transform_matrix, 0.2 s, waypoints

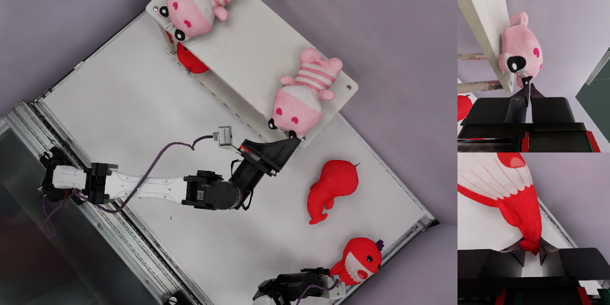R 395 -480 30, 58 -63 -51, -62 -75 23, 26. L 546 -75 396, 97 22 13, -13 1 99, 4. Camera 394 -41 1191, 4 5 -100, 75 -66 0
right matrix: 0.527 -0.622 0.580 0.395 -0.186 -0.750 -0.635 -0.480 0.829 0.226 -0.511 0.030; gripper: 0.026
left matrix: -0.218 -0.133 0.967 0.546 0.975 0.008 0.221 -0.075 -0.037 0.991 0.128 0.396; gripper: 0.004

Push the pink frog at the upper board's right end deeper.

right matrix: 0.527 -0.621 0.581 0.395 -0.186 -0.751 -0.634 -0.480 0.829 0.226 -0.511 0.030; gripper: 0.000
left matrix: -0.218 -0.114 0.969 0.551 0.976 -0.008 0.219 -0.072 -0.017 0.993 0.113 0.386; gripper: 0.005
